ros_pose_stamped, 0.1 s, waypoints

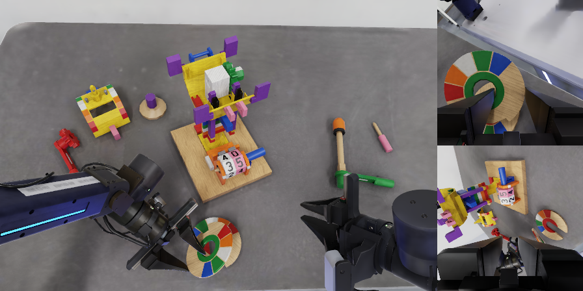R 181 -154 203, 55 58 -60, -66 -15 -74, 21. L 139 34 58, -41 -70 -58, -60 69 -41, 39. Camera 8 -2 700, 51 -2 -86, 0 -100 2
right_pose: {position: {x: 0.1812, y: -0.1535, z: 0.2034}, orientation: {x: -0.752, y: 0.485, z: -0.084, w: 0.438}}
right_gripper: {position: 0.0213}
left_pose: {position: {x: 0.1386, y: 0.0338, z: 0.0579}, orientation: {x: 0.224, y: -0.860, z: 0.325, w: 0.324}}
left_gripper: {position: 0.0392}

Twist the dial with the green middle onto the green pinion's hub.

right_pose: {position: {x: 0.1723, y: -0.1260, z: 0.1907}, orientation: {x: -0.800, y: 0.410, z: -0.066, w: 0.434}}
left_pose: {position: {x: 0.1379, y: 0.0320, z: 0.0608}, orientation: {x: 0.210, y: -0.857, z: 0.340, w: 0.326}}
left_gripper: {position: 0.0000}
